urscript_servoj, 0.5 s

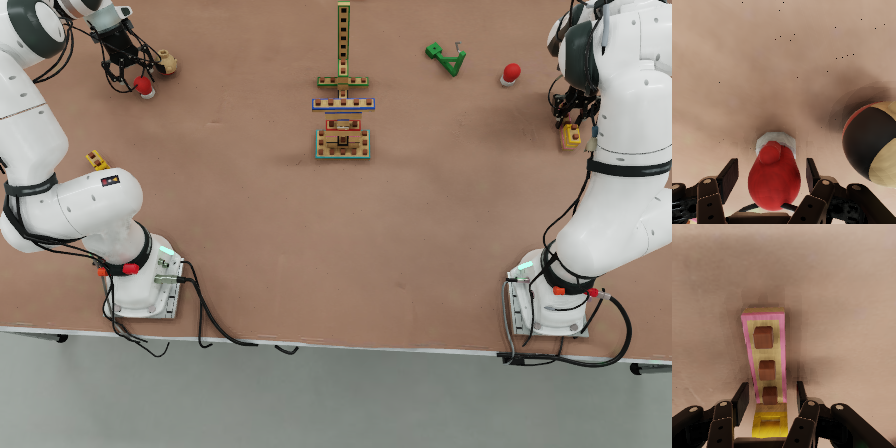R joints 26 37 -39 -118 22 122 -26, 462 -648 18, -38 -1 -92, -2 -100 2, 51. L joints 26 44 -13 -90 1 103 -19, 542 638 35, -44 -28 -85, 53 -85 0, 70. Camera -307 -3 1138, 36 2 -93, 5 -100 -1
servoj([0.4475, 0.6532, -0.6829, -2.0534, 0.3781, 2.1283, -0.4597]) # right
rq_move(108) # right
servoj([0.4454, 0.7701, -0.2318, -1.5637, 0.0132, 1.8042, -0.3234]) # left
rq_move(54) # left

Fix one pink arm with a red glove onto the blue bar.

servoj([0.4304, 0.6435, -0.6657, -2.0606, 0.3803, 2.1471, -0.4712]) # right
rq_move(223) # right
servoj([0.4464, 0.7428, -0.2303, -1.6017, -0.0122, 1.8119, -0.3443]) # left
rq_move(169) # left
